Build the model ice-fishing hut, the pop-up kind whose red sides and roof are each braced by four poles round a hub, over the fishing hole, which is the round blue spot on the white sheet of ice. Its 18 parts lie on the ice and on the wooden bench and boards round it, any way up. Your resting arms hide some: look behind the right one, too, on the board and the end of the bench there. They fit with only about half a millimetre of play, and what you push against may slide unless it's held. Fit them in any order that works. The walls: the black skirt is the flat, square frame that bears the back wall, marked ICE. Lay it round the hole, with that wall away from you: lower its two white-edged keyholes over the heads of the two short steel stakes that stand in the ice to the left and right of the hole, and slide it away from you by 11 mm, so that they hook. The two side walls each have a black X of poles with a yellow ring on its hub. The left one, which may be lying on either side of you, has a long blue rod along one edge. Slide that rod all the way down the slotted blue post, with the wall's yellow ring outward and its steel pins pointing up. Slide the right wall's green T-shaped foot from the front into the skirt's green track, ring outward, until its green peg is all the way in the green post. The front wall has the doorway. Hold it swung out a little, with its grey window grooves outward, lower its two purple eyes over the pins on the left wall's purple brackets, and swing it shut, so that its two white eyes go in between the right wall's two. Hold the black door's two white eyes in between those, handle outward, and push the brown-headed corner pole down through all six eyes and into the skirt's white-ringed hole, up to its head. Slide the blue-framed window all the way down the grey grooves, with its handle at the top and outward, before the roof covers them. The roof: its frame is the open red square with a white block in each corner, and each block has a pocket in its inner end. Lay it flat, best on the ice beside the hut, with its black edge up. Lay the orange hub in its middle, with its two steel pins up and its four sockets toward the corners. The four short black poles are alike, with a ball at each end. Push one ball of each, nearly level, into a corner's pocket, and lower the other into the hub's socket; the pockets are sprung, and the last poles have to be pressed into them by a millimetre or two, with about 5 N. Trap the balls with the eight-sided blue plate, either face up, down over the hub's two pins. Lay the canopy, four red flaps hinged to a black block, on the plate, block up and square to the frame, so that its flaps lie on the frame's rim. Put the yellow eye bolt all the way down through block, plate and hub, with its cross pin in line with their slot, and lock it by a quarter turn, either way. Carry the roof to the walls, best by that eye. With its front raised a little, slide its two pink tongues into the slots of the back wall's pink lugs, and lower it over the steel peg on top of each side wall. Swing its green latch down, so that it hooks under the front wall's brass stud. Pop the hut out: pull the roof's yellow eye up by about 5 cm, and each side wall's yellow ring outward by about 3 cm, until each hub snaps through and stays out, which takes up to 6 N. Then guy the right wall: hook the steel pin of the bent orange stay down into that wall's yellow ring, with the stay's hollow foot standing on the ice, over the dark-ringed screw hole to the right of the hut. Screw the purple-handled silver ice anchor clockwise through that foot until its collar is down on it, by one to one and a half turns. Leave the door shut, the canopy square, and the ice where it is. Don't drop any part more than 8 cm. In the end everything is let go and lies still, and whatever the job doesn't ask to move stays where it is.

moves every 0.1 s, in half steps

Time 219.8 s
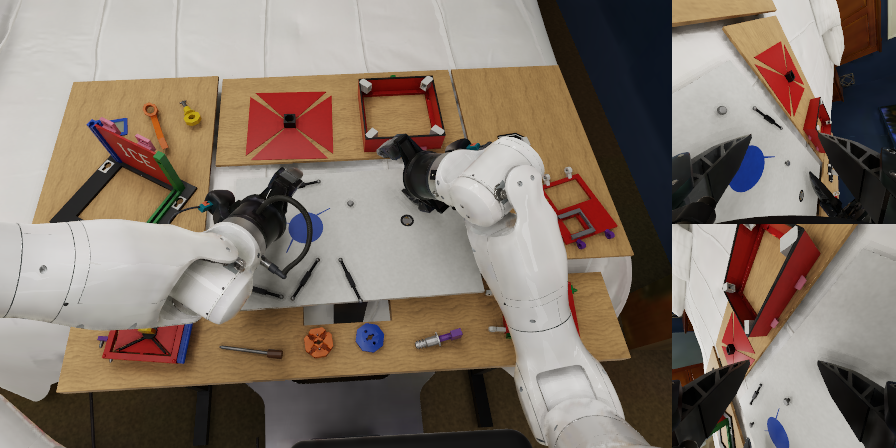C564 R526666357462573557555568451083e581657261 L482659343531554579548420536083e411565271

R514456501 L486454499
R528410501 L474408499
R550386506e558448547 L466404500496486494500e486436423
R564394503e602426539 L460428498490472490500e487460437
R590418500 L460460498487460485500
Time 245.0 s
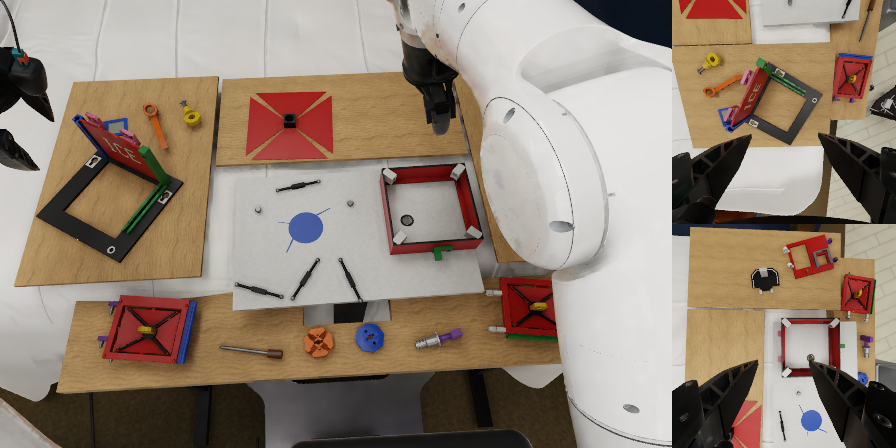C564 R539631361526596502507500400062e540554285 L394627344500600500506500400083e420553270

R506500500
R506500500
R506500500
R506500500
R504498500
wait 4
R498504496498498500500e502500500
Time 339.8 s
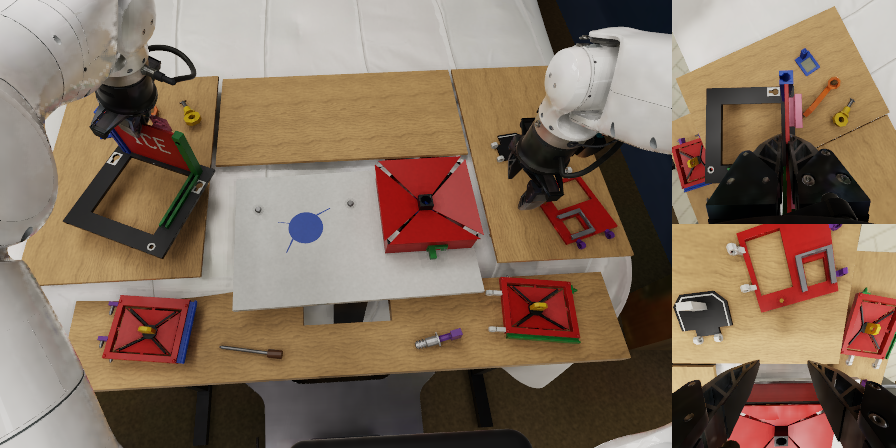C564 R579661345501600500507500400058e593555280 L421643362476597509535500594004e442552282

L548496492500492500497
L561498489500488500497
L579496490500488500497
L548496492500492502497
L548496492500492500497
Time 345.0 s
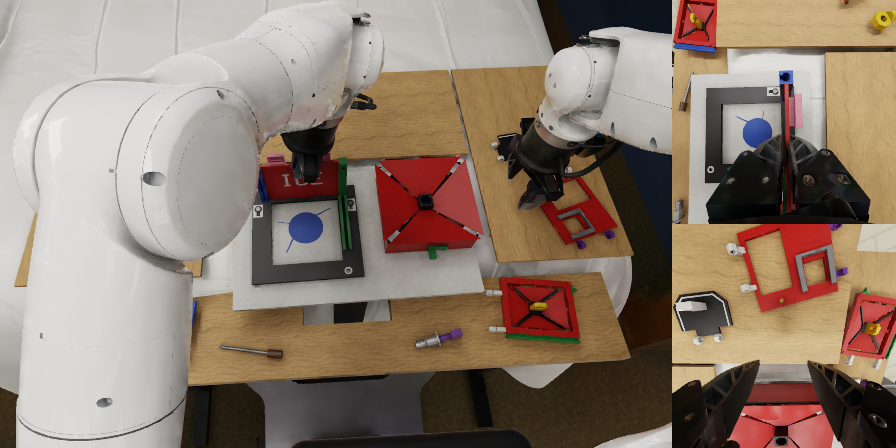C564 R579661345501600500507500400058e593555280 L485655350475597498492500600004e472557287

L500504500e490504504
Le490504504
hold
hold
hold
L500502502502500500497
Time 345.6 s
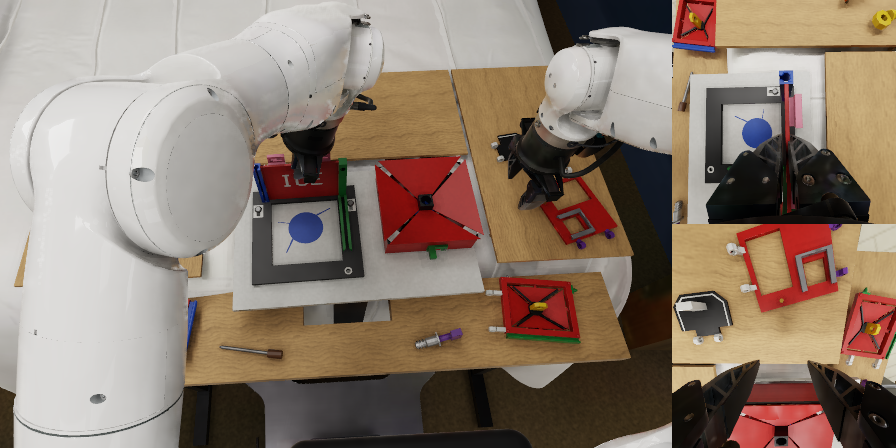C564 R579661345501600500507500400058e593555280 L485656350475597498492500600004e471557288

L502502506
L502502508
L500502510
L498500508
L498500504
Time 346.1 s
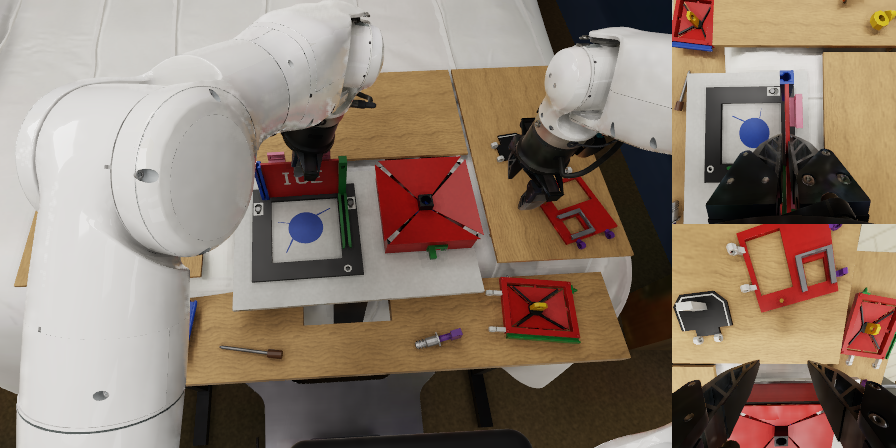C564 R579661345501600500507500400058e593555280 L485656351475597498492499600004e471558288

L496502502
L494502502
L494500502
L492500502
L492502502
L494502502
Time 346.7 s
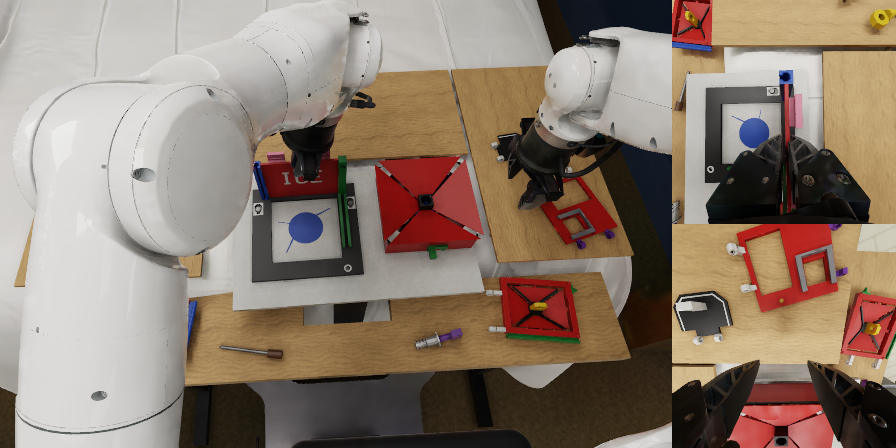C564 R579661345501600500507500400058e593555280 L485656351475597499492500600004e471558288

L494500506
L496500508
L498500510
L500500510
L500500508
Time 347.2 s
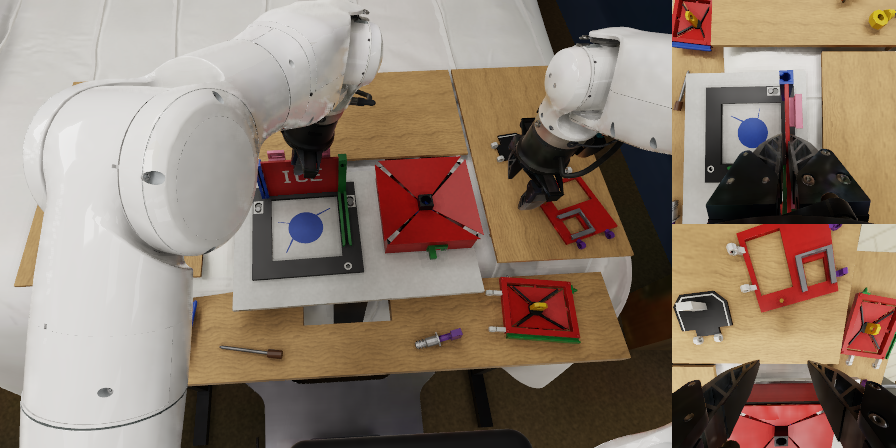C564 R579661345501600500507500400058e593555280 L485656352475597498492500600004e471559289

L500500506
L498500504
L498500504
L498500504
L500500504
L498500504
L498500504
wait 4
L500500502502500500514
L500500502502500500511
L500500498500500500508
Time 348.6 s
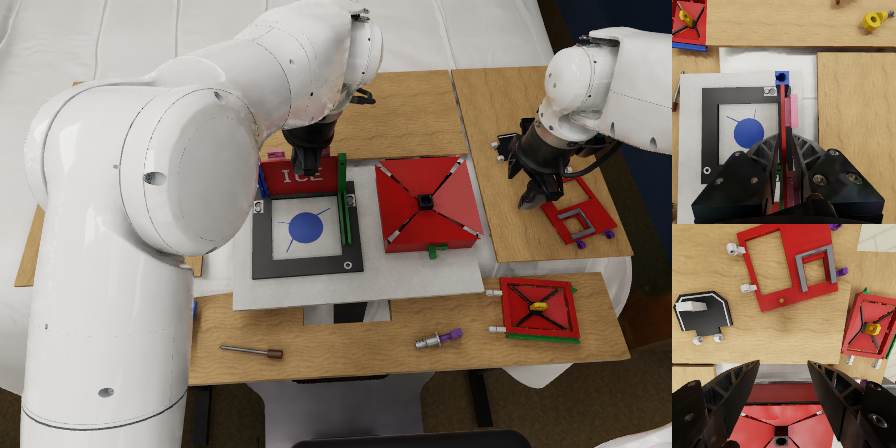C564 R579661345501600500507500400058e593555280 L485656354475597500493498600014e471559289

L500502494
L500502494
L500502494
L500502494
L500502494
L500502496
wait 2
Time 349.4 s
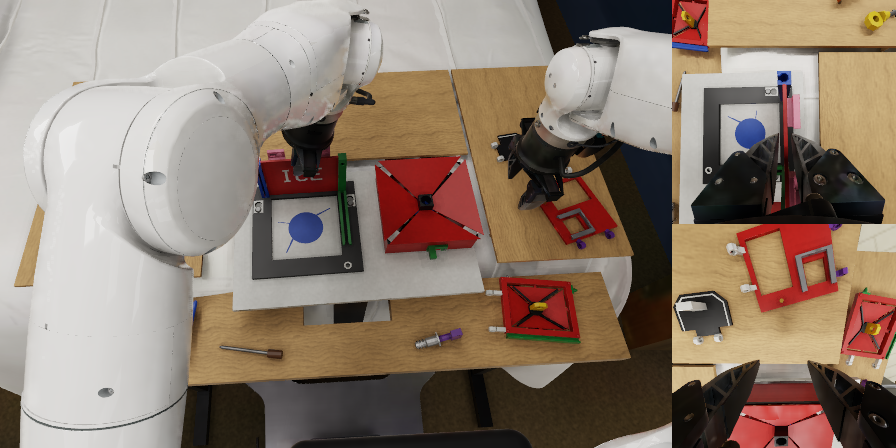C564 R579661345501600500507500400058e593555280 L485656353475597499492499600014e471558288

hold
L506478498
L512456499
L500428490
L485414475500502498500
L466430462500502496500
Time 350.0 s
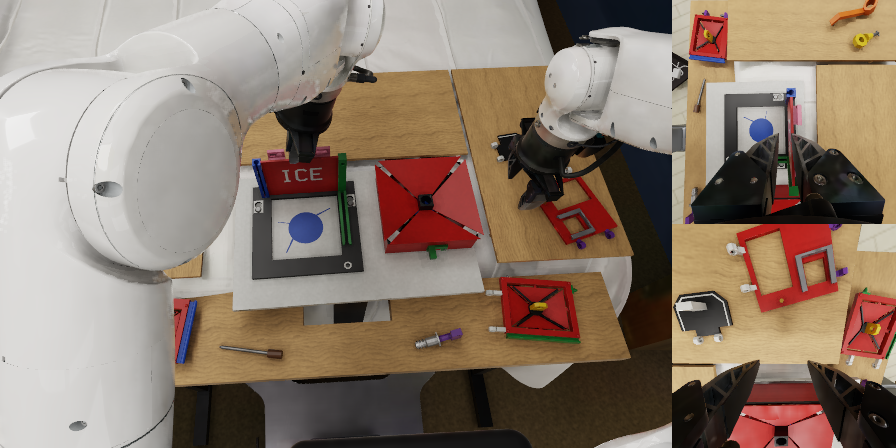C564 R579661345501600500507500400058e593555280 L484641350476597500493499600014e469550283

L458456456500504494500
L454468450498504494500
L472478467
L468488464498502498500
L456490456498504496500
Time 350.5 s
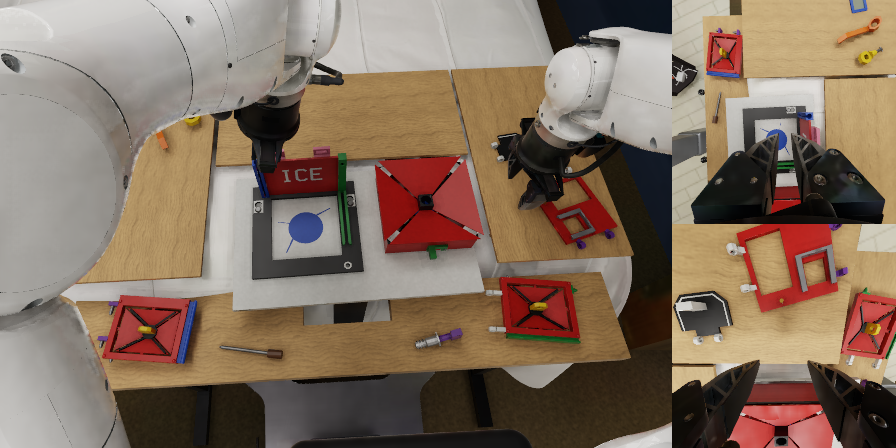C564 R579661345501600500507500400058e593555280 L475635341480598500495499600014e460540275

L446484449500504494500
L464492462
L464498462498502498506
L454502454498502496506
L444502449500502494500e434488455
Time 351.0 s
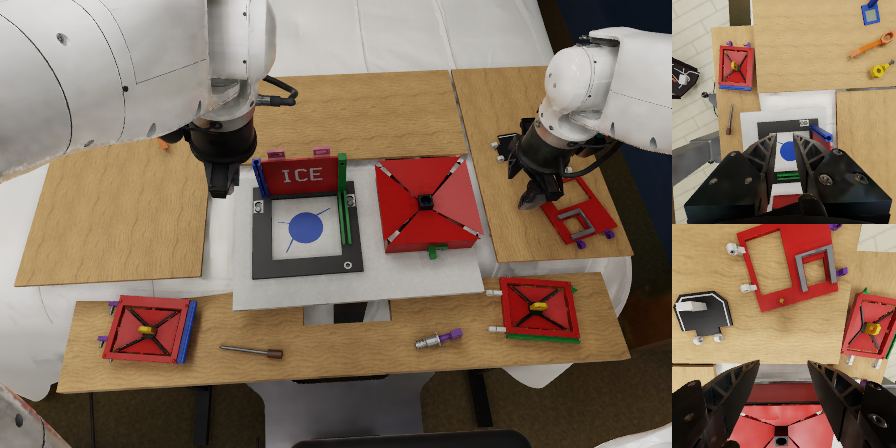C564 R579661345501600500507500400058e593555280 L464632331484599500497499600019e448534265

L464502462e451494470
L466508462498502496500
L456514456498504496500
L446518447498504494500
L466512462
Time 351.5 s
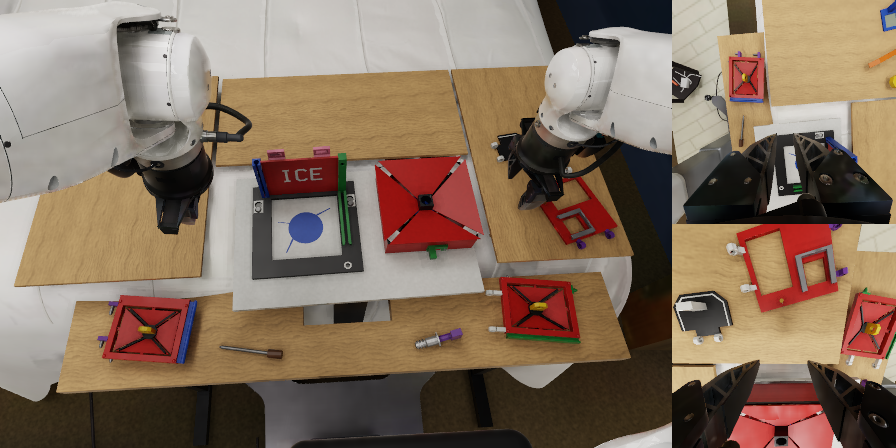C564 R579661345501600500507500400058e593555280 L451635319488599500500500600019e434533254

L468518464498500496500
L460526458500502496500
L450530450498502496500
L468520464498502496500
L470526467500502496506
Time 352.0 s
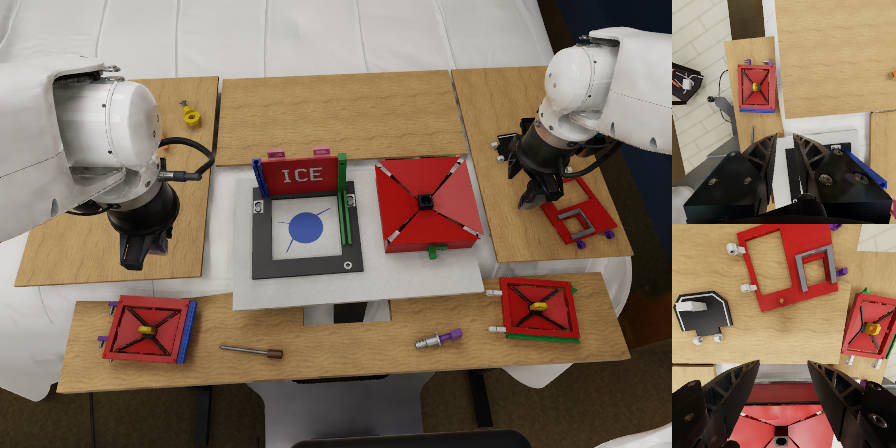C564 R579661345501600500507500400058e593555280 L442640310492600501502500600020e425534247

L462534460500504496506
L456540452498502494500
L470526467
L471532469498502496500
L466540466
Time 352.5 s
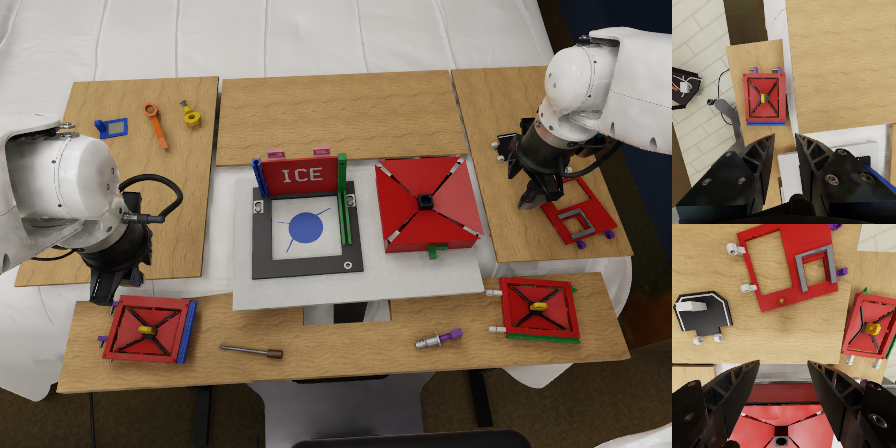C564 R579661345501600500507500400058e593555280 L432649302495600501504499600024e418537240

L462548456498502496500
L475532469
L477538471498500496500
L471548471500502496500
L470552465498500496500
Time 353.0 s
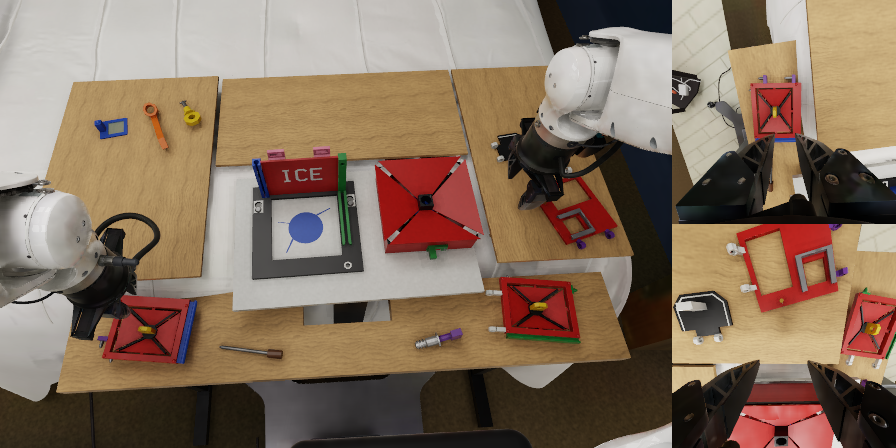C564 R579661345501600500507500400058e593555280 L424660294498600501506499600024e413541238

L479540473
L489536481498500496500
L495534488
L492530492
L492524494
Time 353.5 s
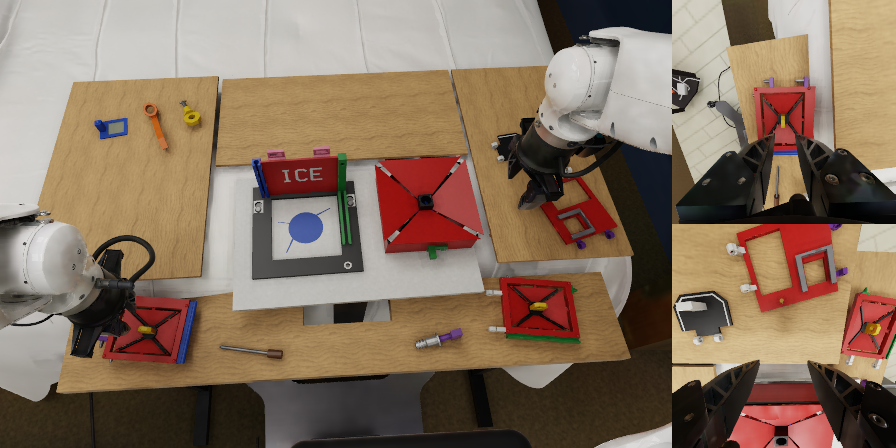C564 R579661345501600500507500400058e593555280 L422668291500600500506500600024e410544239

L494520494
L496516496
L496514498
L496512498
L496512498
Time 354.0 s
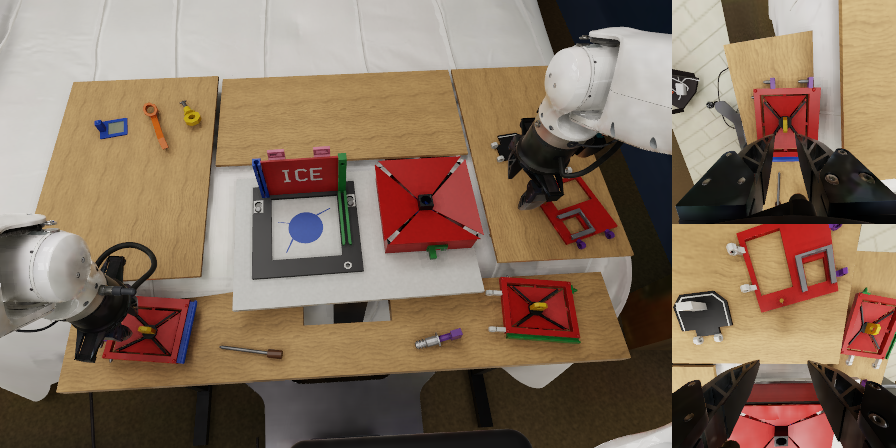C564 R579661345501600500507500400058e593555280 L421672290500600500506500600025e408546241

L494512496
L496510498
L498504498
hold
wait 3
L500518500
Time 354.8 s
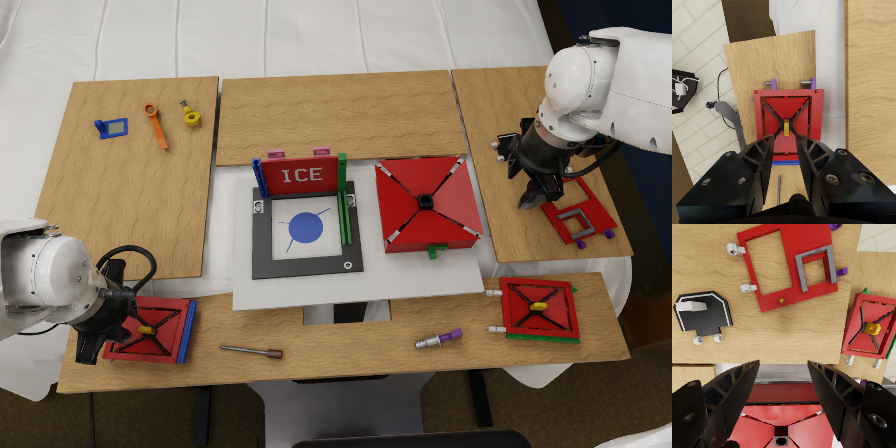C564 R579661345501600500507500400058e593555280 L421674290500600500506500600025e407547242

L500532500500502500500
L500530500
L500524502
L500522502
L500518500
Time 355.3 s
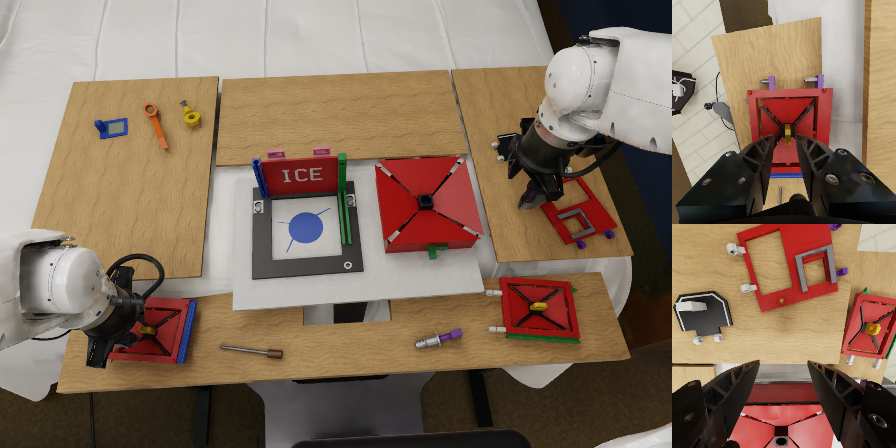C564 R579661345501600500507500400058e593555280 L421680289500600500507500600025e405552245

L500514502
L500510502
L500510502
L500512502
L500512502
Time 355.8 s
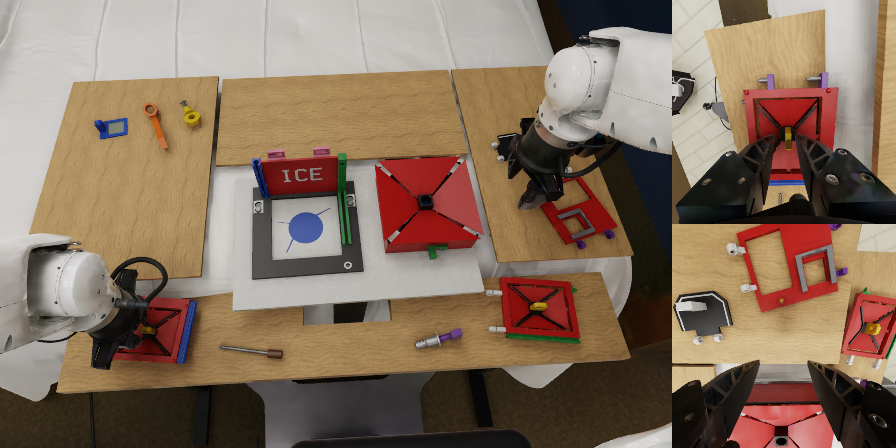C564 R579661345501600500507500400058e593555280 L421683289500600500507500600025e404554247

L500510502
L500506502500500500476
L500502502500500500476
L498500502502500500488
L498500502502500500495
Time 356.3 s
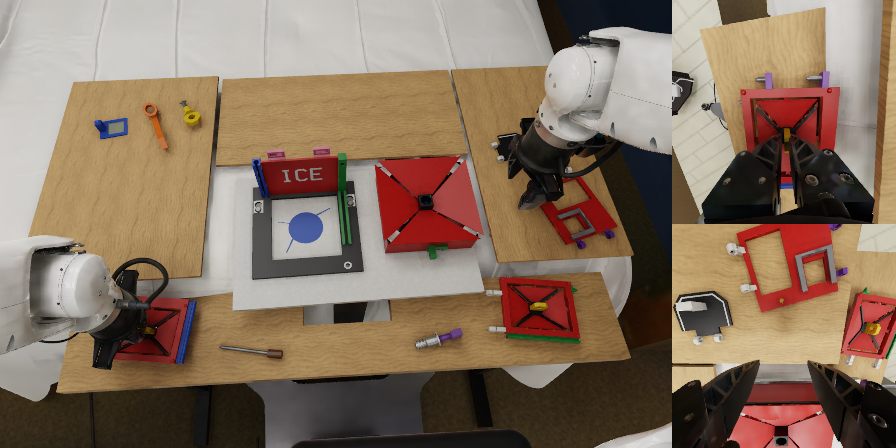C564 R579661345501600500507500400058e593555280 L420684289500600500507500600007e404554247

L500500500500500500494
L502500500500500500494
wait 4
R460476494504512510500 L502474500
R421450486507522520500 L502450500
R399434485509524524492 L514430499496490490494
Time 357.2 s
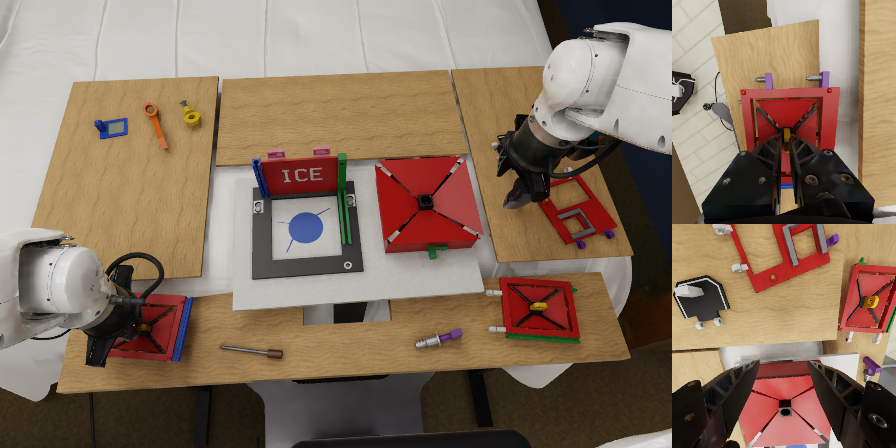C564 R569655343492600503495503400057e594552276 L421678289502600500505500600007e406550244

R399434485509526524492 L526422493493482480494
R401434485511524525491 L538428498491472472494
R401434483511524525495 L544440500490466465494
R401434481509524524493 L548450506488464461494
R401434481509524524495 L547452512488464461494
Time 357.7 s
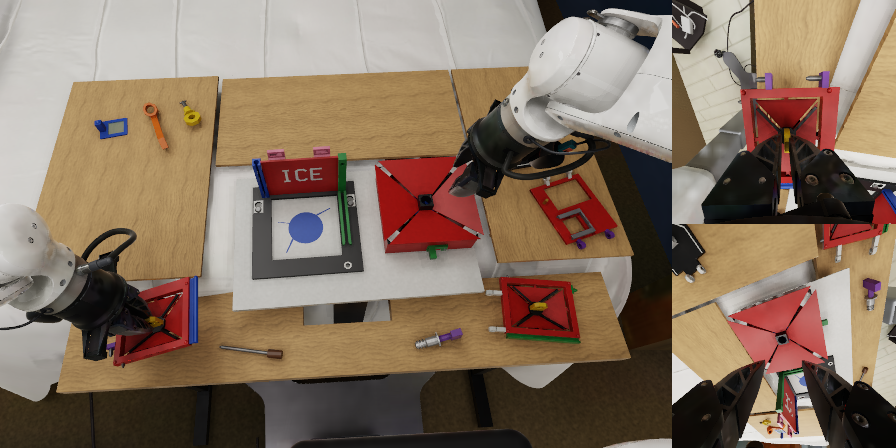C564 R546641340475596514472507404044e599548268 L432663288528596494483512598007e406547234

R401434481509524524493 L547452518490464463494
R401434481509524524500 L545454520490462463494
R401436481509524524494 L545456522488462463494
R401436479509524524500 L545456524488464463494
R401436477509524524494 L547458528488464463494
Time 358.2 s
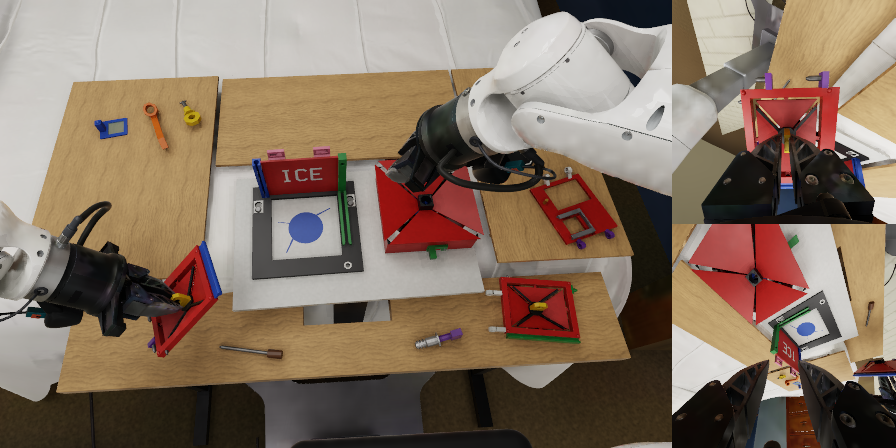C564 R519623336459585532445505416034e600545262 L447650294563577500457535583007e402552230

R401436479511524523495 L547460530488464461494
R403438479511522523500 L546460534488464461494
R403438477509522522500 L544460536486464461494
R403440477509524522500 L546462540488464463494
R403440477509524520500 L546464540488464463494
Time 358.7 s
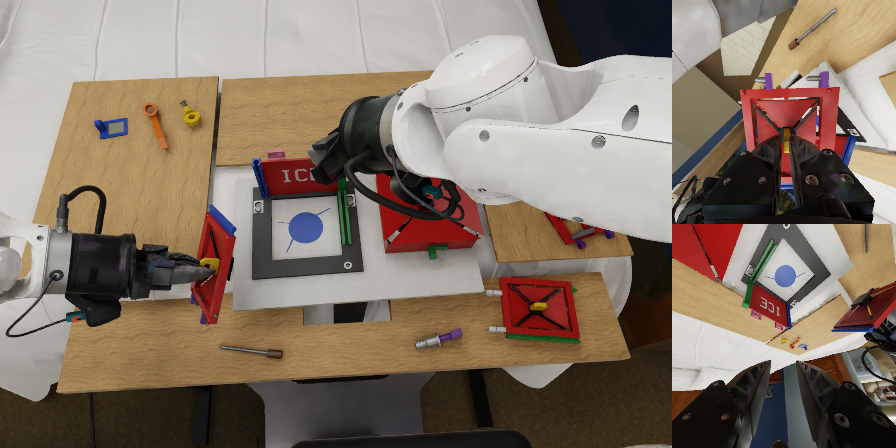C564 R494607332451572550426496432030e591538260 L459639303583552518449560561007e397559228

R412472494507518514500 L548464540488466461494
R419500514506512510500 L548466544486466461494
R455512512502506506500 L548468548486464461494
R484506501 L550468550488464461494
L549470556488466461494
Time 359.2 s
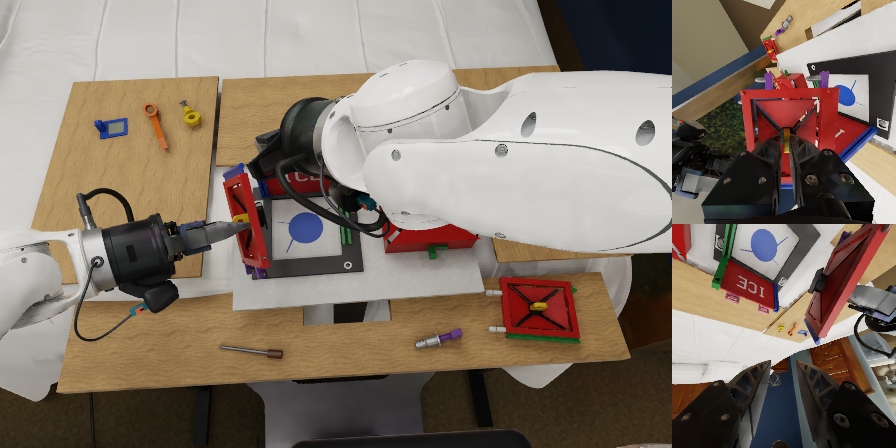C564 R481605333450566556422493438030e580535263 L471631317587526542458583536007e393571228

L549470560488466461494
L547470568490464461494
L549472572488466461494
L530480543493482476494
L509484512500494490494
